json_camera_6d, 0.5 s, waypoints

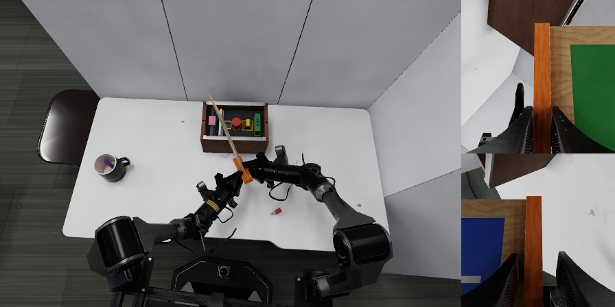R 55 50 882, -82 -8 57, 33 75 57, 30. L 29 74 860, 61 -64 47, -33 -74 -58, 14. Camera 996, 0 -38 -93
{"right": {"position": [0.055, 0.050, 0.882], "rotation": [0.472, -0.653, 0.593, 0.325, 0.753, 0.572], "gripper": 0.030}, "left": {"position": [0.029, 0.074, 0.860], "rotation": [-0.721, -0.203, 0.662, -0.326, -0.745, -0.583], "gripper": 0.014}}

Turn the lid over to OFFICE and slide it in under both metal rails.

{"right": {"position": [0.055, 0.049, 0.881], "rotation": [0.475, -0.658, 0.584, 0.329, 0.749, 0.576], "gripper": 0.000}, "left": {"position": [0.029, 0.074, 0.860], "rotation": [-0.714, -0.210, 0.668, -0.323, -0.748, -0.580], "gripper": 0.027}}
